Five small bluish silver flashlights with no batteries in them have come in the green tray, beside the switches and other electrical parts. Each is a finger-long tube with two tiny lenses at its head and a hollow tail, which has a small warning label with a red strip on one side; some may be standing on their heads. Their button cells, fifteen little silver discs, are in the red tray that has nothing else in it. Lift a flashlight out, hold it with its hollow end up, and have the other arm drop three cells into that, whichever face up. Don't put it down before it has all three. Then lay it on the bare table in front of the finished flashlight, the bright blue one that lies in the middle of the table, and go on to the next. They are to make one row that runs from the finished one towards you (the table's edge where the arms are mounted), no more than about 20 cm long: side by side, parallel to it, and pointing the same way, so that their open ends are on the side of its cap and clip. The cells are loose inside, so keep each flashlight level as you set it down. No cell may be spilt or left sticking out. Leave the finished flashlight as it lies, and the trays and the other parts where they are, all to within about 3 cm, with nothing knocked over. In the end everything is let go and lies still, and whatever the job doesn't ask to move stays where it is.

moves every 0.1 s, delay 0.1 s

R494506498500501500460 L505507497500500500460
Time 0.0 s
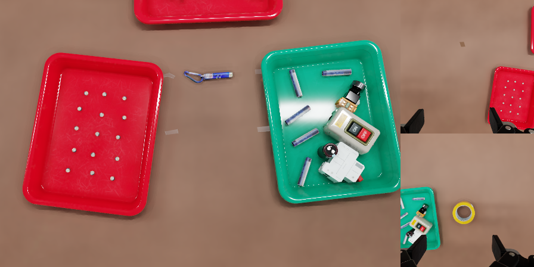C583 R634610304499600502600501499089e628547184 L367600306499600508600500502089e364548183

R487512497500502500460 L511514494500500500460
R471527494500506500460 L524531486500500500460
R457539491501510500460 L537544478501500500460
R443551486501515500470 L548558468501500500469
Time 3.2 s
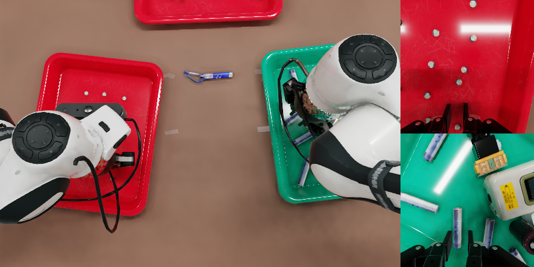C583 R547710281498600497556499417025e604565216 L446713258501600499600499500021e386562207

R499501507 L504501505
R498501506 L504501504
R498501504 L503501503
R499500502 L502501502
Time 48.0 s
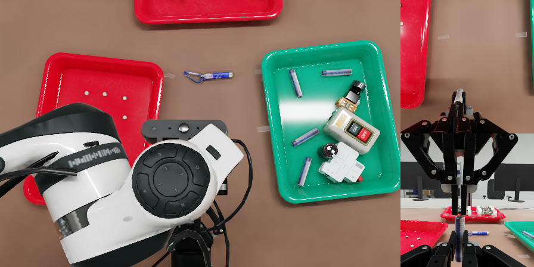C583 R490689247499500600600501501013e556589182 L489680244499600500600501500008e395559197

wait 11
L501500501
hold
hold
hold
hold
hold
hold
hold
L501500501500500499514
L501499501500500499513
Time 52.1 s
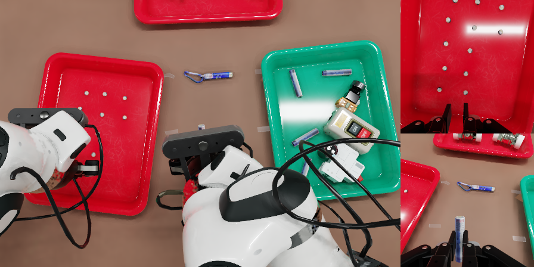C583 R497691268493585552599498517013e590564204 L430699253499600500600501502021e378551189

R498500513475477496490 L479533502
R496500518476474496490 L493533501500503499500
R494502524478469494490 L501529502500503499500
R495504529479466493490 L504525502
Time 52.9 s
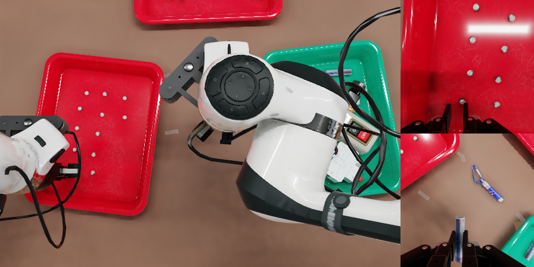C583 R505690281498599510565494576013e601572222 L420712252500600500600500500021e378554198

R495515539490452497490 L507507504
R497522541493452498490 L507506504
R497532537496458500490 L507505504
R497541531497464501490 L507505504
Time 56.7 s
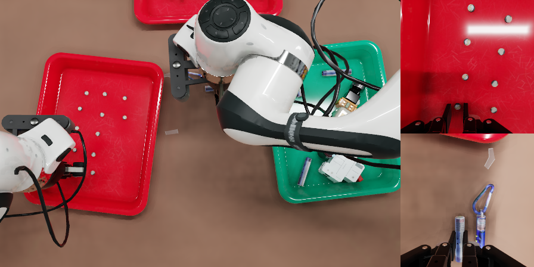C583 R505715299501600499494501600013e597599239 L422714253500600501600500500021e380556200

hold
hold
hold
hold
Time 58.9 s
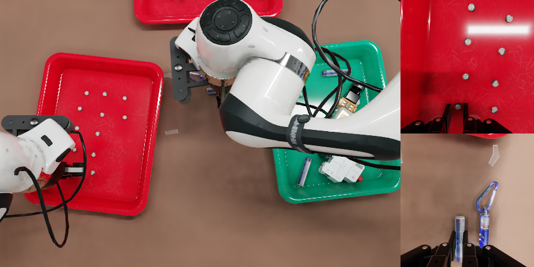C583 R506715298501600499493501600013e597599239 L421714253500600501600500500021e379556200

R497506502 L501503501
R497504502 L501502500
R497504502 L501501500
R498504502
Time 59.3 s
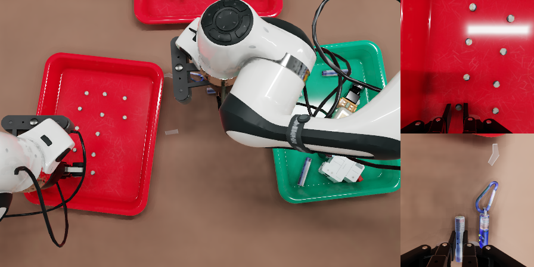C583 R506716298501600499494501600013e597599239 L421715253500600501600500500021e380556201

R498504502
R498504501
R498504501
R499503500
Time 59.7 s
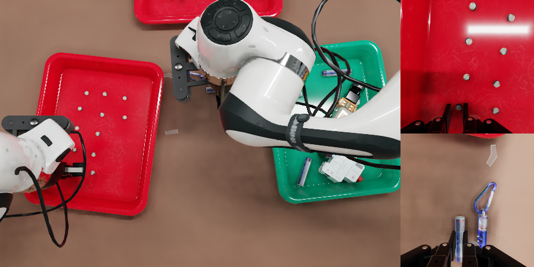C583 R506716299500600500494500600013e597600239 L421715253500600501600500500021e380556201

R500503499
R500503498
R500503498
R500503498
R500503498
R501503498
R501503498
R501501499
R501499499
R501499499500500499514
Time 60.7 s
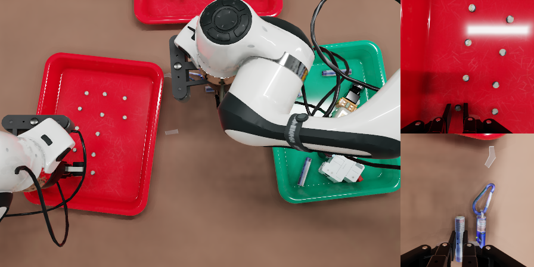C583 R505716299500600500494500600013e597600239 L421715253500600501600500500021e380556201

R501499499500500499512
R501499499500500499512
R500500500
hold
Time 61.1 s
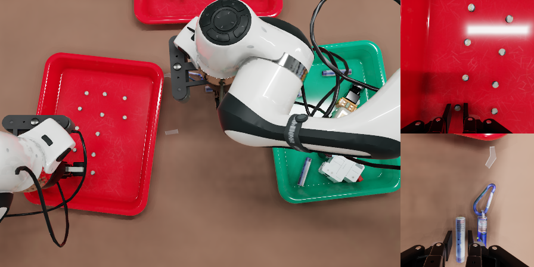C583 R505716299500600500494500600025e596600239 L422715253500600501600500500021e380556201

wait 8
R501491499
R501482499
R501470499500505500500
R502458499500510500500
R508446495499524499500
R515438490498535499500
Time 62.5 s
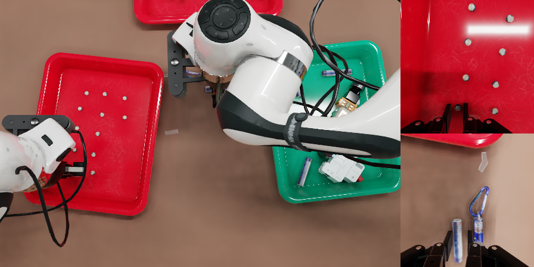C583 R503713300499600501500499600025e597599239 L421715253500600501600500500021e380556201

R525440481497544499500
R534445474497548499500
R544459467497551498500
R550469464497552498500
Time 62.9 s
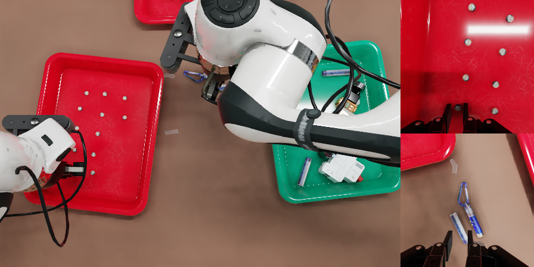C583 R505700300498600502543499590025e599590235 L421715253500600501600500500021e380556201

R552479464497552499500
R551484465498552499500
R551486466498553499500e515447460
R549486467499553499500e513449457
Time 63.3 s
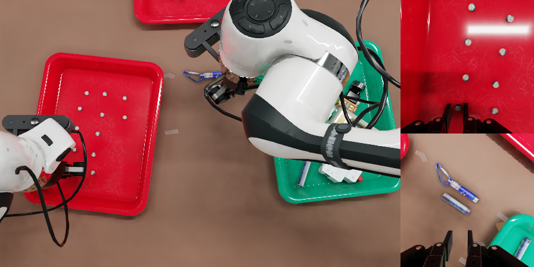C583 R515697293499600500583500556025e603579230 L421715253500600501600500500021e380556201

R548484468499553499500
R547483468500554499500
R546483468500554499500
R547483468500554500500
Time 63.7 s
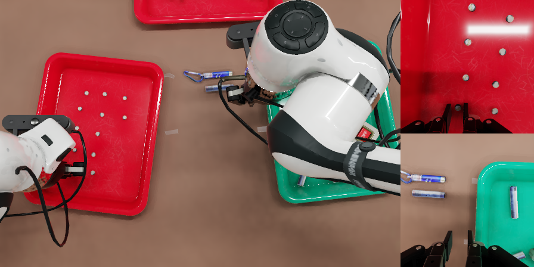C583 R525698287500600499600500505025e606571223 L421715253500600501600500500021e380556201

R548484467501554500500
R549484467501554500500
R551489466501554499500
R552493466501554499500
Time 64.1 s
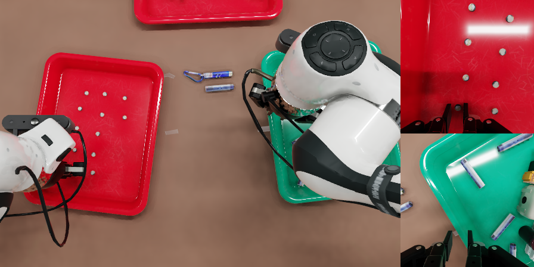C583 R535698280499600499588500453025e608564216 L421715253500600501600500500021e380556201

R546501469501548500500
R541507472501543501500
R532514478500529501500
R525518483500518501500
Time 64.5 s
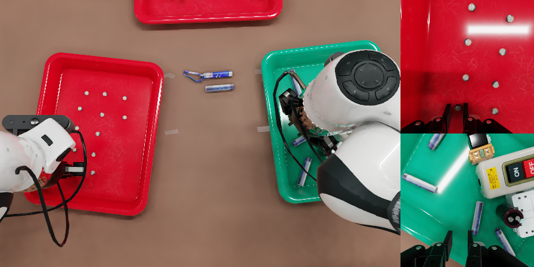C583 R545702273500600500559500419025e609559210 L421715253500600501600500500021e380556201

R517515489500510501500
R511513493500506501500
R508510496500504500500
R507507498501503500500
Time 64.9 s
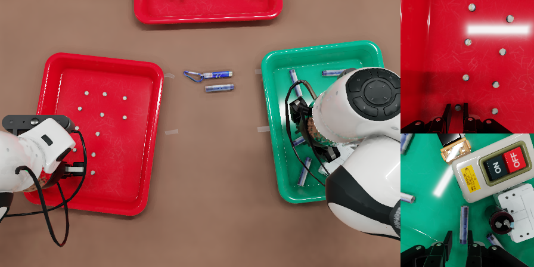C583 R549709270499600499551500414025e609560211 L421715253500600501600500500021e380556201

R507503499501503500500
R508500501
R508497501
R508496502
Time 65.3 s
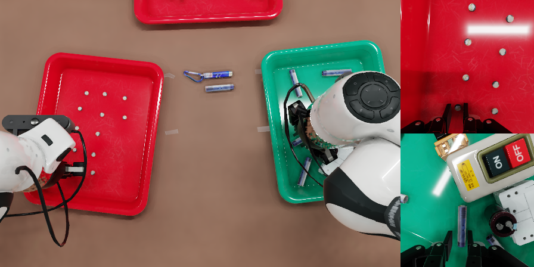C583 R548711270499600498550499413025e608562213 L421715253500600501600500500021e380556201

R508495502
R508495501
R508495501
R508495501
R508495501
R507495499
R505494498
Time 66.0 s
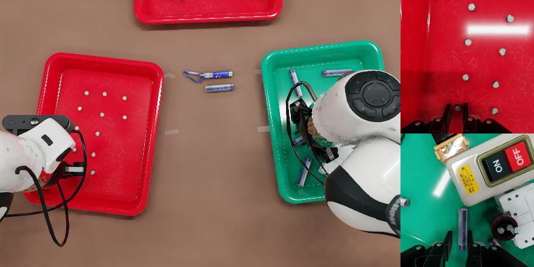C583 R549712271499600499549500413025e608562213 L421715253500600501600500500021e380556201

R504494497
R503494498
R502495498
R501497499
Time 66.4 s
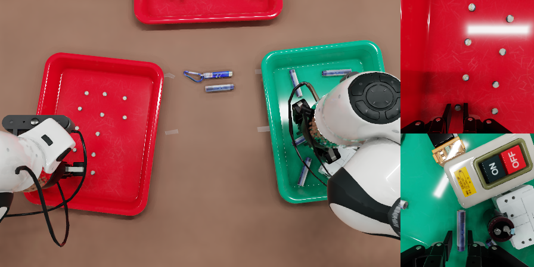C583 R550711270499600500548500412025e608561212 L421715253500600501600500500021e380556201

hold
hold
hold
hold
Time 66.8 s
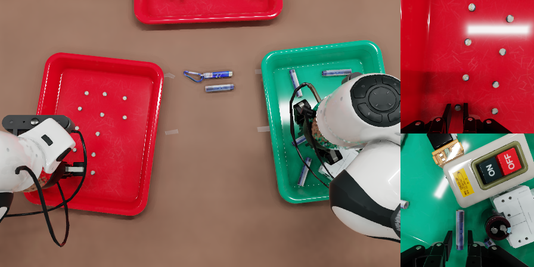C583 R551710270499600500548501413025e608560211 L421715253500600501600500500021e380556201

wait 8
R499506500
R499510501
R499513501
R498515502
R497514503
R497512505
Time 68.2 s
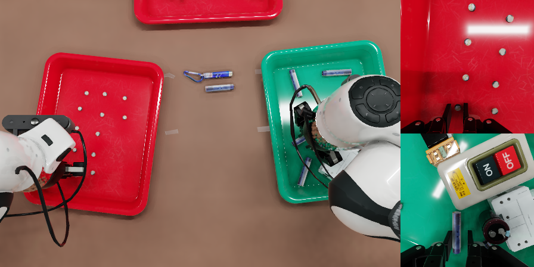C583 R551712269500600499548499412025e608561212 L421715253500600501600500500021e380556201

R496509506
R496507506
R496505507
R496504506
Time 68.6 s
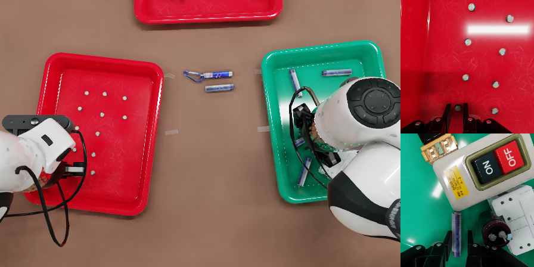C583 R551714269499600499548499412025e607562213 L421715253500600501600500500021e380556201

R497504506
R497504506
R497504506
R497504506
R498505504
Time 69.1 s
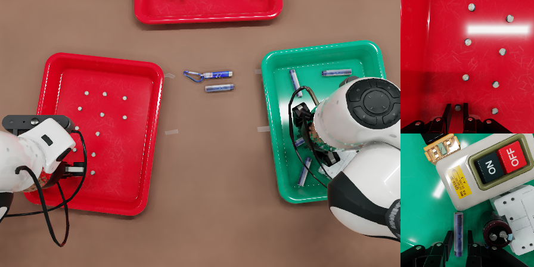C583 R551714269499600500548500412025e607562213 L421715253500600501600500500021e380556201

R499505502
R501505500
R502505498
R503505498
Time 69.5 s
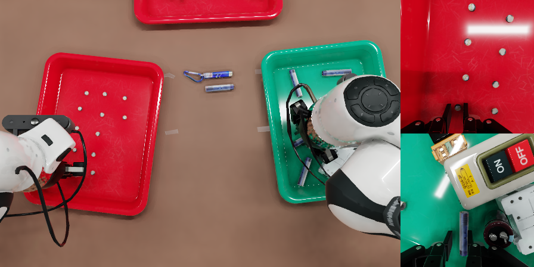C583 R550714271499600500548501412025e607563214 L421715253500600501600500500021e380556201

R503505497
R503505497
R505506496 L500500500500500500482
R506508495 L500500500500500500482
R506508495 L500500500500500500484
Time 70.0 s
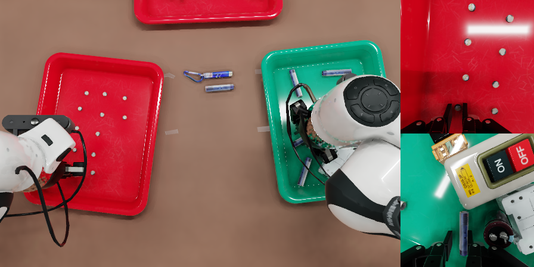C583 R549714271499600500548501412025e607563214 L421715253500600501600500500013e380556201

R506508495 L500500500500500500495
R506508494 L500500500500500500495
R506508494 L500500500500500500495
R506508494
R506508494
R506508494
R506508494
R507508495
R507508495
R506505495
R505502496
R504498497
R502495498498501499500
R502491498495501497500
R501487497492501496500
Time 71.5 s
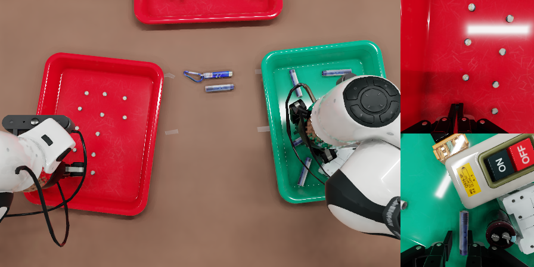C583 R549714271499600501548501412025e607563214 L421715253500600501600500500008e380556201

R499486497491501496500
R496485496491500497500
R495488494492500499500
R496490492493500500500
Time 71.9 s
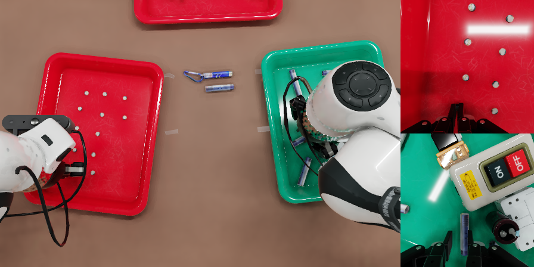C583 R550712272504600496547495412025e606563214 L421715253500600501600500500008e380556201

R497492492494500501500
R497494491495499501500
R497494491495499502500
R497494491495499502500
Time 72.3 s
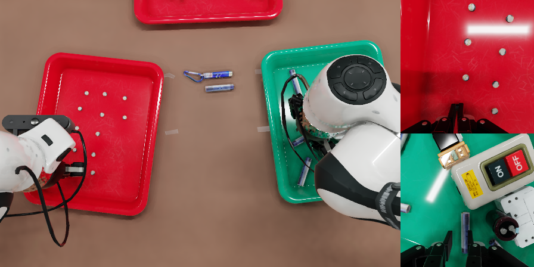C583 R550711272506600495547493412025e606563214 L421715253500600501600500500008e380556201

R498493492495499502500
R498493494496499501500
R500494497
R501496498
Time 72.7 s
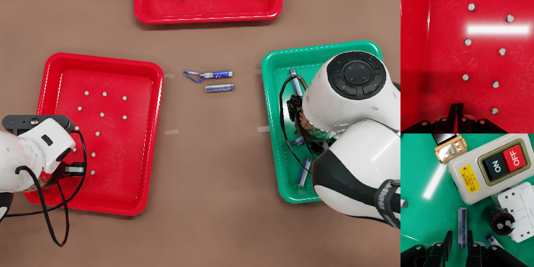C583 R549710270505600491548490413025e607563215 L421715253500600501600500500008e380556201

R501497498
R502498499
R502498499
R502498499
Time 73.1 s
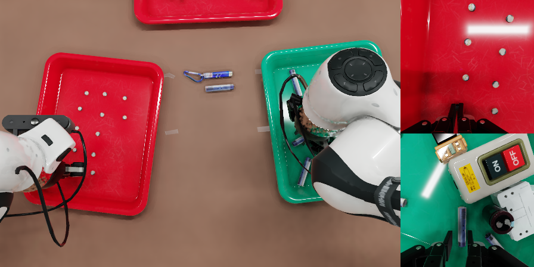C583 R549710270504599490548489413025e607563215 L421715253500600501600500500008e380556201

R502498499
R502498499
R502498499
R502498499
R502498499
R501499499
R501500498
R501501498
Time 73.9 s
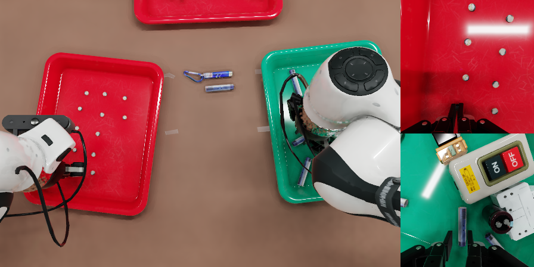C583 R549709270505599491548490413025e607563214 L421715253500600501600500500008e380556201

hold
hold
hold
hold
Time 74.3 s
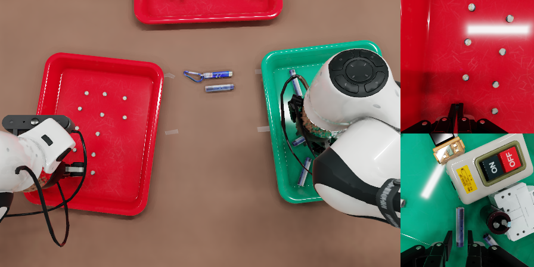C583 R550709270505599490548489413025e607562214 L421715253500600501600500500008e380556201

hold
R498505500
R498510500
R497514499
R497517500
R496518501
R496518503
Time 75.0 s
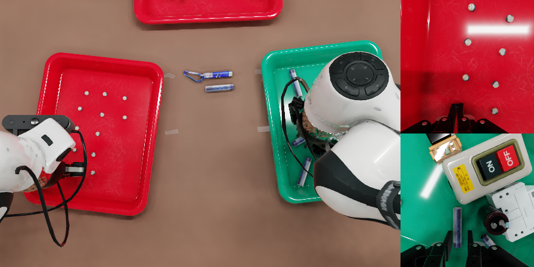C583 R550710269505599490548489413025e607562214 L421715253500600501600500500008e380556201

R495517504
R495516504
R495515504
R495513505
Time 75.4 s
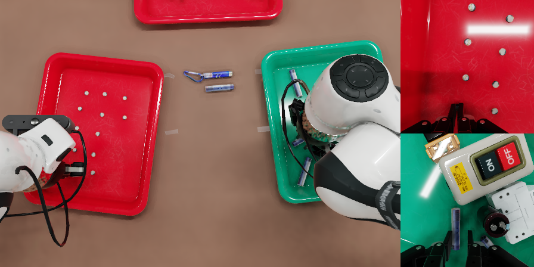C583 R550712268504599490548489413025e607563215 L421715253500600501600500500008e380556201

R495513505
R495512505
R495512505
R496511505
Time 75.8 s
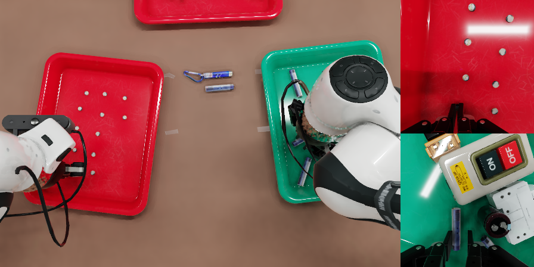C583 R550713268504599490548489413025e607563215 L421715253500600501600500500008e380556201

R497508505
R498505506
R500500500500500500500
hold
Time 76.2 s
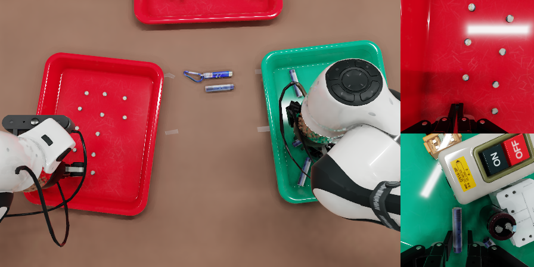C583 R549715268504599490548489413024e606564216 L421715253500600501600500500008e380556201

hold
hold
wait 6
R500499500500500500476
R499499501500500500476
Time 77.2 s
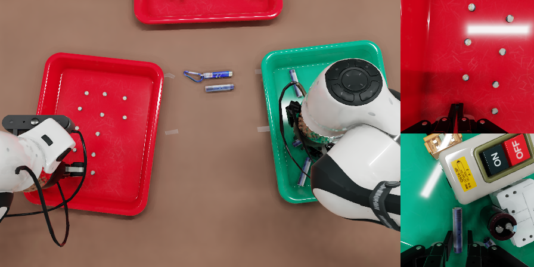C583 R549715268504599490548489413024e606564216 L421715253500600501600500500008e380556201

R500499501500500500477
R499498501500500500488
R500498501500500500488
R500498501500500500488
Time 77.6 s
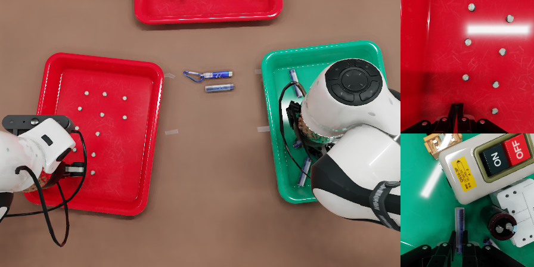C583 R549715268504599490548489413012e606564216 L421715253500600501600500500008e380556201

R499498501
R499498501
R500498501
R500498501
R500498501
R500499501
R500499501
R500499501
R500490500
R500481500
R500462499500499499490
R502445497500499498490
R498433493506493490490
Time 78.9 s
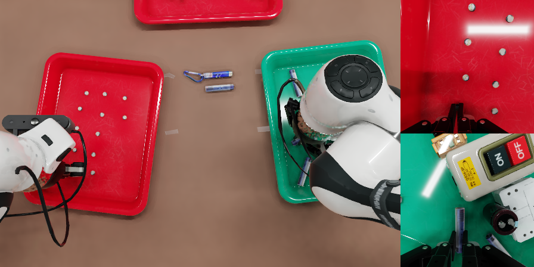C583 R548711270504599491548490413012e606563214 L421715253500600501600500500008e380556201

R493427488511487484490
R479434480520479476490
R467443475526475472490
R457460470530473471490 L500491500
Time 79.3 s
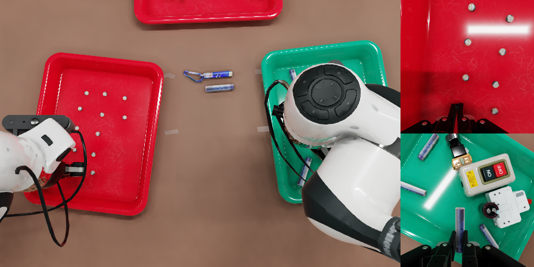C583 R545693268521598505559492420012e605557204 L421715253500600501600500500008e380556201

R453473471531472473490 L501483500
R453483475533472475490 L509463499
R453490479534472477490 L517445498
R451495481535472480490 L536435495
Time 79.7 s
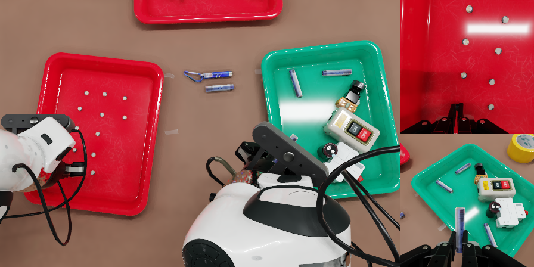C583 R531682259538580546579497439012e595557195 L423711253500600500600500500008e379554197

R449498481536472482490 L551431493
R445500481537472484490 L564434491
R443502480538472486490 L572440489
R440509481538473490490 L577445489
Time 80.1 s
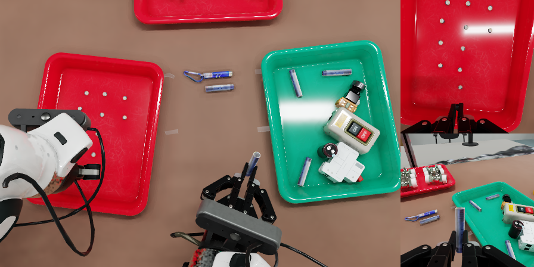C583 R516680252529548583594501466012e582564191 L438690251500600501600500498008e378549183

R438516484538473492490 L578449490
R448522490531479495490 L578453492499497499493
R457525495525484496490 L577455494499497499493
R469521501516491497490 L570476497498497500493
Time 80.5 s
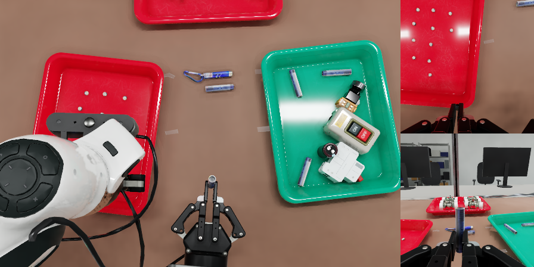C583 R499683246505513599600503494012e566577188 L460673246500600502600500497008e380549179

R477514504510495498490 L563498501498497500493
R484506504506498499490 L547520506498497501493
R488501503504499499490 L534534510498497501493
R492499501504500498490 L523535512498497501493
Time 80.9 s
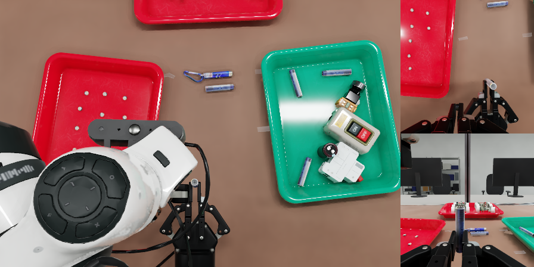C583 R492689247500505600600503500012e558587187 L476667242501600501600499498008e384550182

R495499499503499498490 L518530513
R497500498503499497490 L515522513
R498500498503499497490 L513516512502498500493
R499500499503499497490 L511512511503498500493
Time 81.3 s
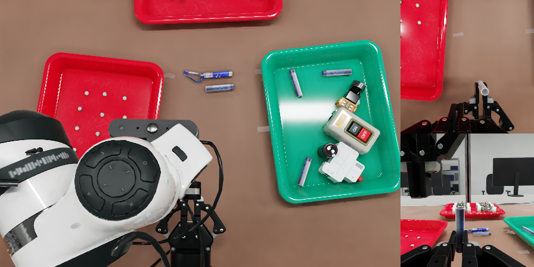C583 R490689247500504600600504500012e558588187 L479674243500600498600500498008e388553189

R499499499503499497490 L510510511503498500493
R500499499503499497490 L509509511502497500493
R499499499503499497490 L508509511502497500493
R499500499502499497490 L507509512502497500493
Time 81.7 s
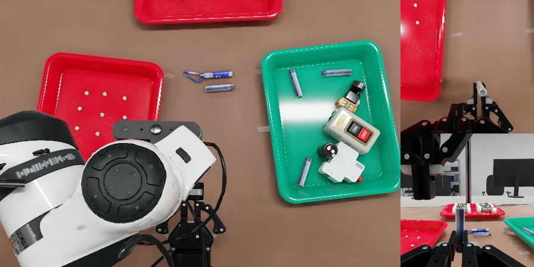C583 R490689247500503600600503500012e557588187 L480674242500600499600500498008e388554190

L507509512502498500493
L507509512
L507509509
L506507506
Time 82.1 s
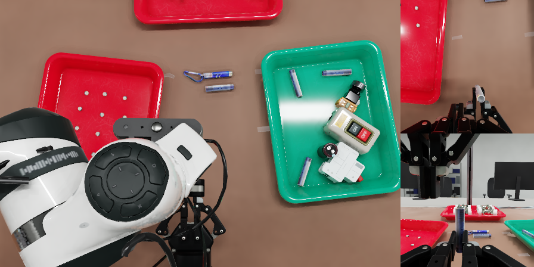C583 R490690246499501600600501501012e557589186 L481675244500600500600500499008e389554191

L504504503
L502500501
L500497500
L498496499
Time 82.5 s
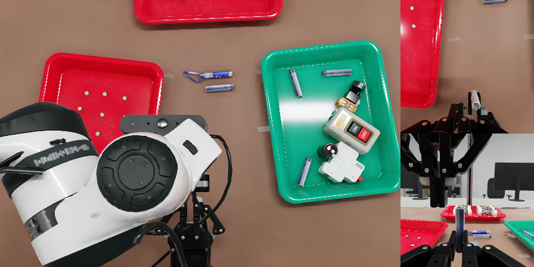C583 R490689247499501600600501501012e557589186 L483678246500600500600500500008e390556194

L497497499
L497497499
L496497499
L496497499
L496497499
L496498499
L496498499
